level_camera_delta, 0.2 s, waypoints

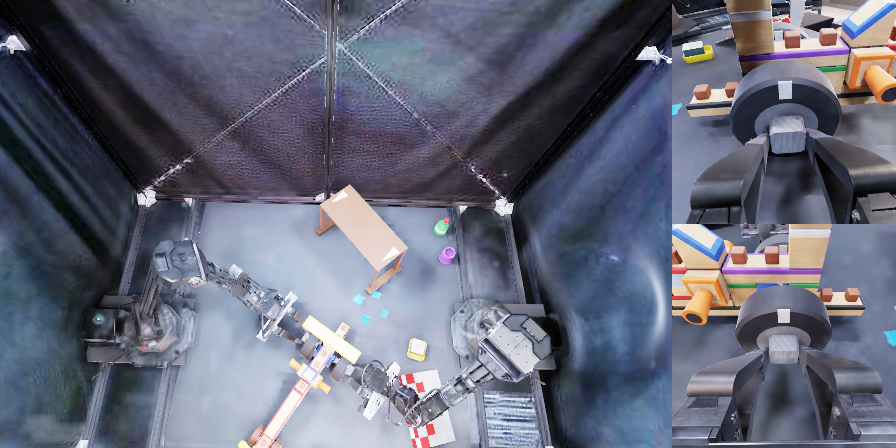R 85 1191 117, -70 52 49, 58 0 82, 26. L -48 1199 210, 80 21 -56, -57 1 -82, 26. Camera 1245, 3 91 42, 100 -3 0

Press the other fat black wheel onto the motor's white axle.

R494499512500500500486 L500500500500500500487
